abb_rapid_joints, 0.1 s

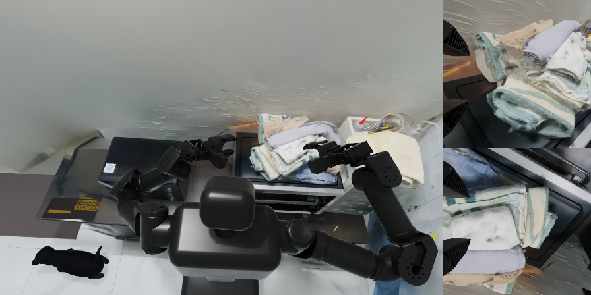R joints 87 -71 -119 -132 -22 -2 78, 338 -335 569, 44 28 -85, 75 41 52, 51. L joints -43 42 -43 -142 -22 34 -59, 421 -30 489, 47 -73 -49, -52 22 -82, 56. Camera -170 19 1421, 52 1 -85, 4 -100 2
T_ROB_R: MoveAbsJ [87.4,-71.3,-118.8,-132.3,-21.7,-2.2,78.5], vmax, fine, tool0;
T_ROB_R: g_MoveTo 50.9;
T_ROB_L: MoveAbsJ [-42.5,41.8,-42.5,-141.8,-21.8,34.2,-59.0], vmax, fine, tool0;
T_ROB_L: g_MoveTo 56.1;

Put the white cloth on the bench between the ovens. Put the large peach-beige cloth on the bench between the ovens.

T_ROB_R: MoveAbsJ [87.5,-74.0,-120.2,-131.0,-20.2,-3.4,81.1], vmax, fine, tool0;
T_ROB_R: g_MoveTo 49.6;
T_ROB_L: MoveAbsJ [-53.7,37.3,-46.3,-132.5,-20.9,25.9,-64.9], vmax, fine, tool0;
T_ROB_L: g_MoveTo 50.0;
